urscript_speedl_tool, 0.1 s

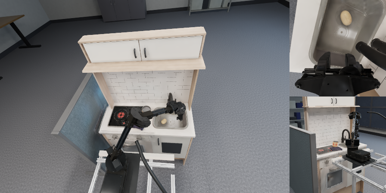R 125 749 501, 3 96 26, -24 -25 94, 33. Camera 829, -9 73 67, 99 12 0

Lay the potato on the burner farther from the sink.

speedl(in_tool([0.172, 0.026, 0.024, 0.52, 0.26, -0.87]), a=5)
rq_move(49)
